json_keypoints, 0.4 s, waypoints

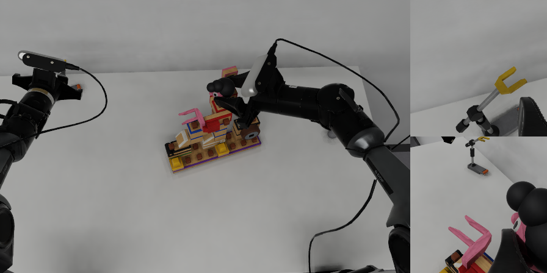R 382 -65 272, 45 80 -40, 88 -48 2, 47. L 510 330 185, 87 4 -50, -14 -94 -32, 20. Camera 5 1 853, 43 -3 -90, -6 -100 1
{"right": {"points": [328.2, -161.4, 319.9, 352.3, -49.2, 271.3, 411.1, -81.5, 272.4]}, "left": {"points": [405.5, 324.9, 245.1, 506.7, 310.7, 179.1, 512.3, 348.5, 191.9]}}

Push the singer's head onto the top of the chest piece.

{"right": {"points": [330.1, -162.3, 313.3, 357.4, -52.8, 264.0, 406.6, -79.3, 263.9]}, "left": {"points": [423.9, 345.2, 220.6, 518.6, 343.5, 144.2, 514.3, 382.9, 148.5]}}
